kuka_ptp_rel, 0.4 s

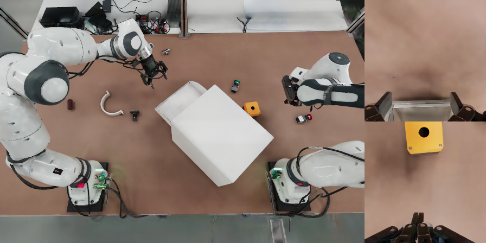R joints 19 -20 -26 -163 -14 145 -87, 358 -542 145, 1 1 -100, 100 7 1, 0. L joints -19 27 -12 -104 -27 119 -55, 475 148 147, -37 -34 -87, 68 -73 0, 85. Camera -91 17 1029, 36 1 -93, 0 -100 -1

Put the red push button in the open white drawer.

R: PTP_REL {A1 -4.85, A2 2.30, A3 -8.67, A4 -2.51, A5 -5.11, A6 4.97, A7 -12.51}
R: GRIP(53.8)
